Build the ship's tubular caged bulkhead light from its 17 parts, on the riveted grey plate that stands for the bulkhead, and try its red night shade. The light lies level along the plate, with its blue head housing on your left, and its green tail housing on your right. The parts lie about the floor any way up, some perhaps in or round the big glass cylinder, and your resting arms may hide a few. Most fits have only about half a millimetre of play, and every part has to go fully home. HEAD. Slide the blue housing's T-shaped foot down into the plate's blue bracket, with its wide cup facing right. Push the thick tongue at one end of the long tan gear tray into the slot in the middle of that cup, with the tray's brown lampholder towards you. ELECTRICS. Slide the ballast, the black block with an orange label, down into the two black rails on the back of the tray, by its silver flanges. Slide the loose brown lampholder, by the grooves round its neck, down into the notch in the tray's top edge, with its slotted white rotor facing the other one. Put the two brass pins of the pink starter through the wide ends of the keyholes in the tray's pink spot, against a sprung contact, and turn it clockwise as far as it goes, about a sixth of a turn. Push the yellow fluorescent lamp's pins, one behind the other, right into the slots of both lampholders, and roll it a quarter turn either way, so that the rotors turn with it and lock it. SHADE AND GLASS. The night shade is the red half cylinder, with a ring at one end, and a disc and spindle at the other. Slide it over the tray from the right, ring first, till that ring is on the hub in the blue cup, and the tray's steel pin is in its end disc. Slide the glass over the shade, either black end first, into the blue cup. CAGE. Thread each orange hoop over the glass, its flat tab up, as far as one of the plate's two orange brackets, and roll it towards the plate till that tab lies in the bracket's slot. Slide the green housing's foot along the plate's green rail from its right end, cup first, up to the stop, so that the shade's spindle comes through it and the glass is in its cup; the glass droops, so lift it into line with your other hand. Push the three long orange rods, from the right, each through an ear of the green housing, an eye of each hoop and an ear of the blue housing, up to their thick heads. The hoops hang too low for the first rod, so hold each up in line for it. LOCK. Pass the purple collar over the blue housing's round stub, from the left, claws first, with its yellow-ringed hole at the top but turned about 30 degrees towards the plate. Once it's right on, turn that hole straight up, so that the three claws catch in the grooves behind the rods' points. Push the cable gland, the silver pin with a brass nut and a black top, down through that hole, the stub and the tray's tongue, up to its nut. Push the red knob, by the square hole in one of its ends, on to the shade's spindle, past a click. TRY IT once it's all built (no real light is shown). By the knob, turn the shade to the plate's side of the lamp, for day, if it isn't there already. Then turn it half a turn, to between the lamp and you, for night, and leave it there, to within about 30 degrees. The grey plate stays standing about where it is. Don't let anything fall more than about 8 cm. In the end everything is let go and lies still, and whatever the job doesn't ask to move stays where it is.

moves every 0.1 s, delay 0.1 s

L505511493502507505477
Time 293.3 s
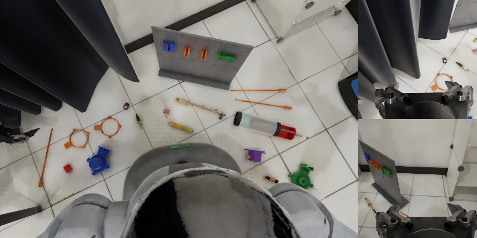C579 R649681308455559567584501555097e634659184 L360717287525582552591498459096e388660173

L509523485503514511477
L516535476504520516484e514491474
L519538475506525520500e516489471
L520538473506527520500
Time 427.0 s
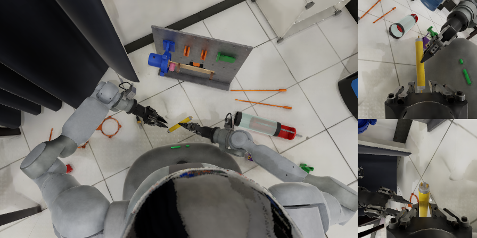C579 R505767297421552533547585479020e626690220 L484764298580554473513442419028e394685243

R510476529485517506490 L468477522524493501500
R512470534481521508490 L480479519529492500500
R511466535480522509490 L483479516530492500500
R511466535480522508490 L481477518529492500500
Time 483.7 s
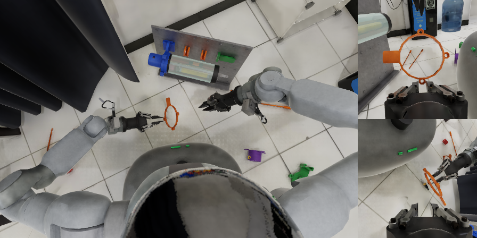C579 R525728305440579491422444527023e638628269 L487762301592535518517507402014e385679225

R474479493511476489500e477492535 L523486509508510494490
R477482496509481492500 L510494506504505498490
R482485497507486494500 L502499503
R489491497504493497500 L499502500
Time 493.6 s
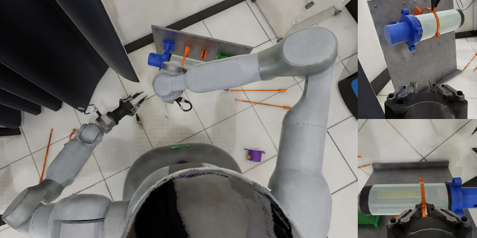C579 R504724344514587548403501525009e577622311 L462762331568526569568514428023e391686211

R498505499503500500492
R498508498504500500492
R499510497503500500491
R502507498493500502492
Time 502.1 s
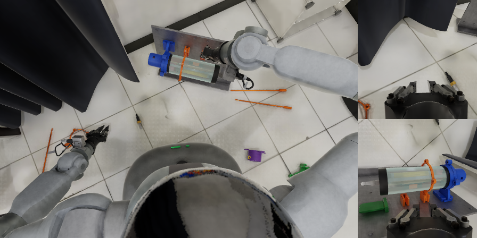C579 R529704347465582545410458506018e632619273 L408785291508582557599486507023e379659191

R549510465527496516500e550539379 L446519467480478501500e504503490
R552511470527496517500 L444521465480477501500
R551516475523495516500 L446519470482480502500
R552522480519494514500 L451518473484483502500
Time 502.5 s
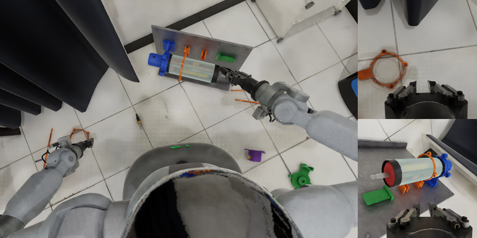C579 R543706337442550565423440478018e649630240 L391792277495594533592491538023e379659190

R541525487512494510500 L460514480488487502500
R531526492507494507500 L469510485492490502500e496499513
R514515497504496504500 L484505492496494501500e495495511
R506509500 L492502497
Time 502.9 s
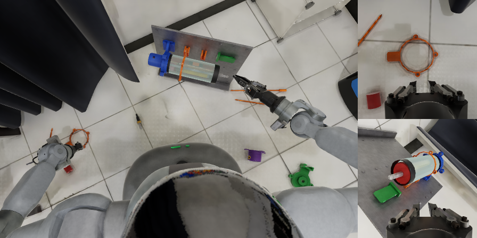C579 R558713333430528566436434460018e650630234 L378797269490598517584500554023e379661192

hold
hold
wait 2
L498513502
L497526504
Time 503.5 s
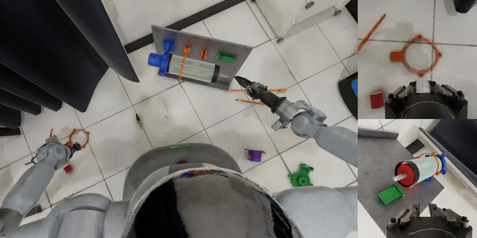C579 R558715333430528566437434460018e649631235 L376798269489598516584501554023e379662194

L498531502
L496528502e505517513
L496521502e501509514
L495516501
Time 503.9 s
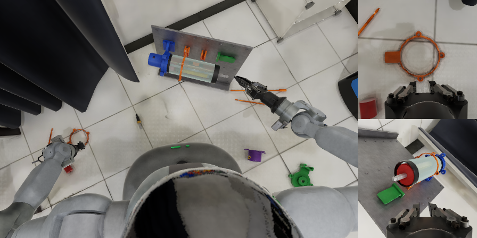C579 R558714333430527566437434460018e649631235 L376809270489598516584500555023e382671197

L497512501
L500510500
L499507501
L499506501e497498509
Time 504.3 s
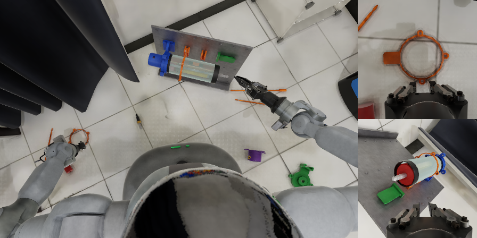C579 R558714333430527566437434460018e649631235 L375814271489598516584501555023e383674199

L499503500500500499477e496496508
L498500499500501500477
L498500499500500500487
L499500499500500500487
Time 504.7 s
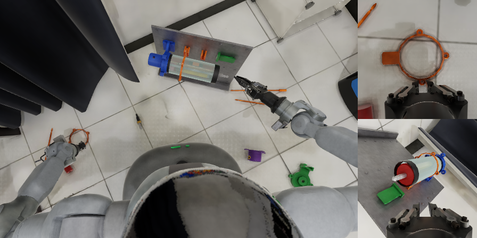C579 R558714333430527566437434460018e649631236 L375815271490598516584500555014e382672201

L500500500500500500487
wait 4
R489508494495497498500 L500484500
R477516488490494496500 L500468500
R463521482485490495500 L517457509505510499490
R454525479482488494500 L538455514510520498490
R450526478481487493500 L557466513512527497490
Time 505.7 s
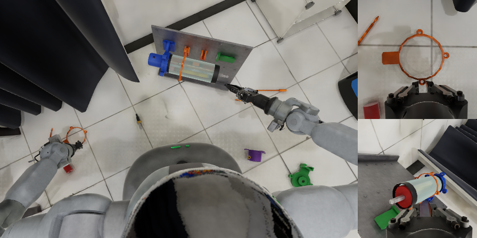C579 R548723326426544552435431466018e648631240 L378802272491597521588498547014e377662200

R448528476480485492500 L565476515513531496490
R447528477480485493500 L567484513513532496490
R448528478480485493500e478516559 L562486514514532497490
R454527480483487493500e475519554 L561487515514531496490
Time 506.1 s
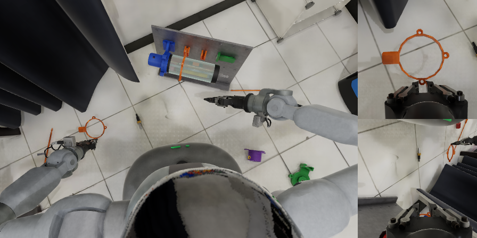C579 R527737313427567514432431476018e641634262 L404792281511590543599489496014e374653201

R457521485486489494500 L559486517514530496490
R467518488488491495500 L559486518514530496490e506518497
R475515491491493497500 L560487517514531497490e508523497
R488509497496497498500 L557486521515530497490
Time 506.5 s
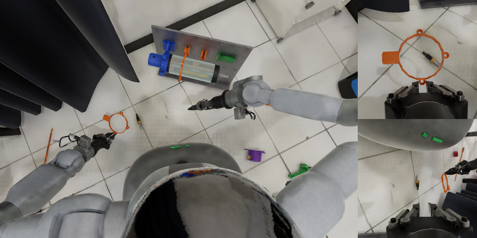C579 R514743307431572494430431480018e632638277 L425788287534580549588491454014e375657202

R496503500 L556486522515530496490
L557487521515530497490
L556487521515530497490
L558485523514530497490
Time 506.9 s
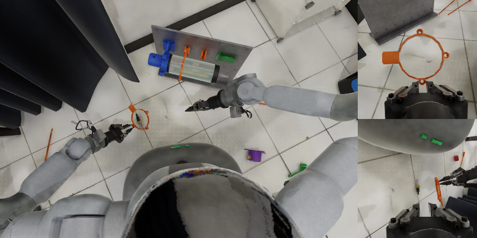C579 R512745306432573491429432480018e629639281 L449782297559568544558503418014e379668206

L556486524514530497490e523539525
L553486523514527497490e525538527
L546489523512523497490
L535491518509519498490
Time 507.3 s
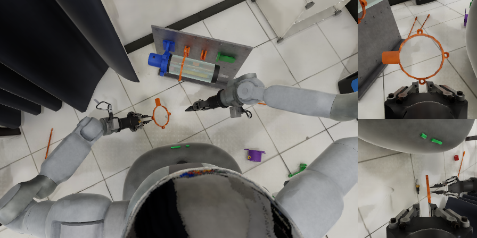C579 R512745307432573492429432480018e629639281 L474776307578557525515521403014e388683217

L527493515507514499490
L513498507503507500490
L505499503
hold
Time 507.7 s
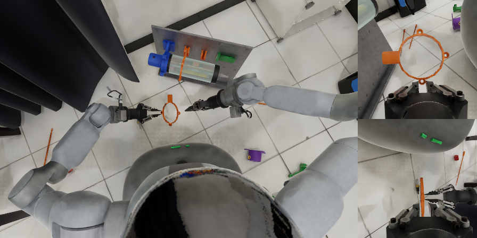C579 R512745307432573492429432480018e629640281 L480774312581555518503527404014e392688225

hold
hold
R491510499
R482519497
R479521495
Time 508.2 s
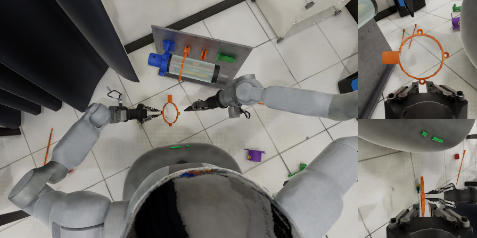C579 R510747307432573493429432481018e628641282 L481774312581555518503527404014e392688225

R481518497
R486513499
R490509499
R495505500500499500481
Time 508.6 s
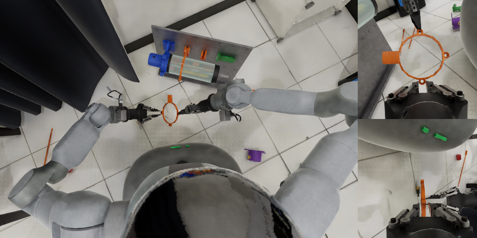C579 R504754305432573492429432480018e623646287 L481774312581555518503527404014e392688225

R497502500499499500481
R499500500500500500490
R499500500500500500491
R499500500500500500491
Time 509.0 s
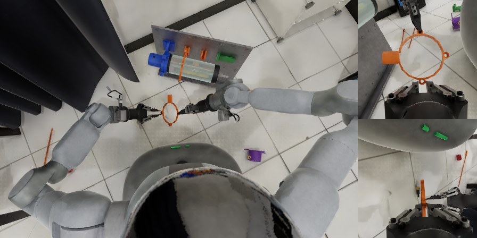C579 R503755305432573492429432480009e622647288 L480774312581555518503527404014e392688225

R500500500500500500491
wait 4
L500500500500500500514
L500500500500500500510
L500500500500500500507
hold
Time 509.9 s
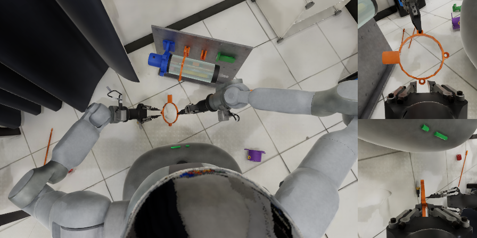C579 R503755305432573492429432480009e622647288 L480774312581555518503527404022e391687225

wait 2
L490493498
L481487496
L467478499500496498500
L462471500500492495500
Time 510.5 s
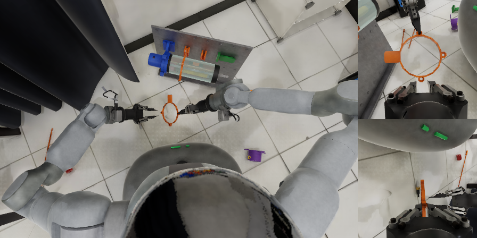C579 R503755305432573492429432481009e622647288 L475770310582554519504527404022e389684223

R506515500503500501491 L468475509499482489500
R513530499505501503491 L481480517497474482500
R532545499506505503491 L489489514496474482500e507508469
R546550504508509504491 L488492516497476484500e511512470
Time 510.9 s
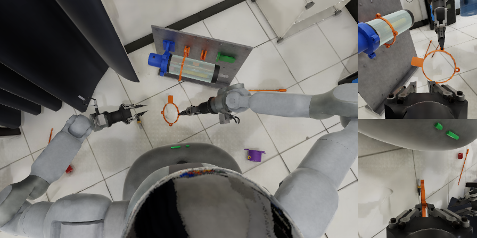C579 R505762306429570497432430477009e623650285 L465760314582539541536521409022e384678213

R562538510507513501491e524514463 L493492514498481487500
R570523514506516499491e529504458 L494495511498486491500
R569496525506520495491 L497497506499493496500
R568482524505520491491
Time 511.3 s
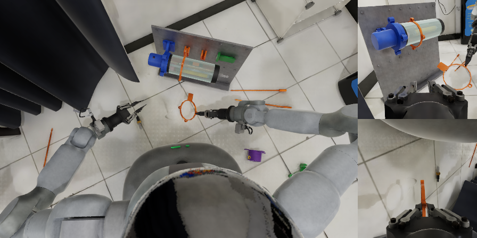C579 R528774310429568517429431483009e632654272 L462758319575527560560511420022e388682205

R556463524505519487491
R553457522503519483491
R539445520503517480491
R535442519503516476491 Le503503496
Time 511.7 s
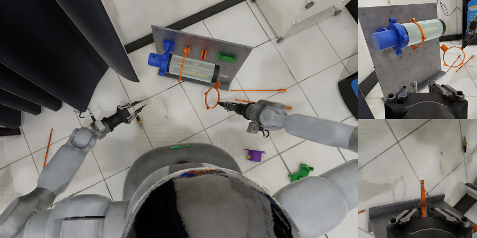C579 R552762321456581539413451502009e642642259 L462757319575526561560511421022e388682204

R519439518503513477491e502494496 Le504504496
R511443516502511477491e494503516
R495447517501508479492
R483449519501506479492
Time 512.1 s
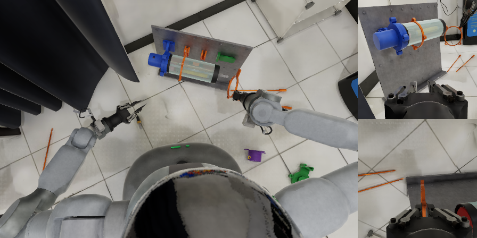C579 R563740327498589546403487521009e642639260 L462758319575526561561511421022e389683204

R464467518501502488492
R447484517502498497492
R457495513
R464497512
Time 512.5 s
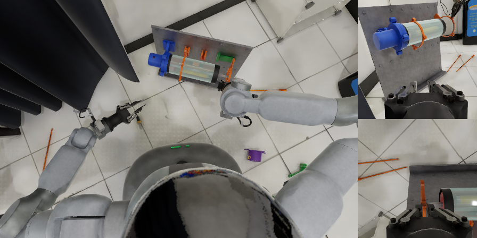C579 R550730333513587547403501525009e628642281 L462758319575526561560511421022e389683204

R482498507
R493498503e493495508
Re498494504
hold
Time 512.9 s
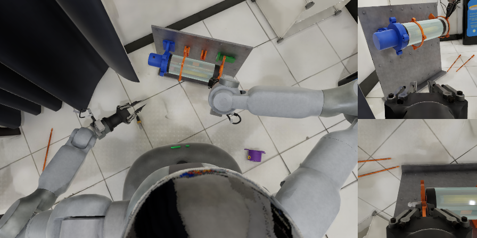C579 R543729334513587547403501525009e622642288 L462758319575526561560511421022e389683204

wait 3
R500501501
R498502501
R495501502e490490511
R493500502e487486514
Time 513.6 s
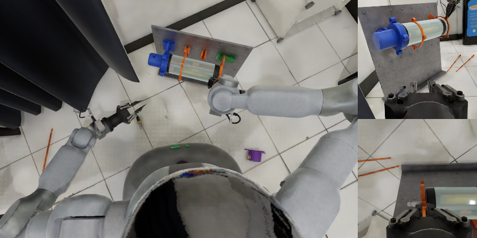C579 R543729335513587547403501525009e621641289 L462758319575526561560511421022e389683204

R492500503
R492501501
R488500503e483490516
R483499504e478487519
